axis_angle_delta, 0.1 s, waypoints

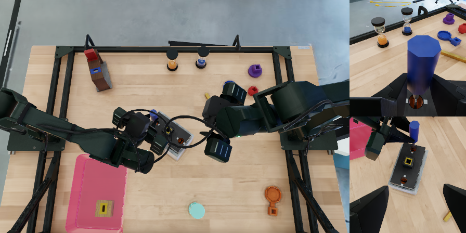R -44 -90 314, 19 56 -81, 95 -32 0, 54. L 11 66 180, 72 -49 -49, -57 -82 -2, 22. Camera -226 -8 932, 31 0 -95, 0 -100 -1

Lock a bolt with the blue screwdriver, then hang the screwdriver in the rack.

right position: 0.0 0.0 0.0; rotation: -0.41 0.84 -0.35 0.8; gripper: 5.5
left position: 0.0 0.0 -0.7; rotation: -0.84 0.45 0.31 0.2; gripper: 0.0
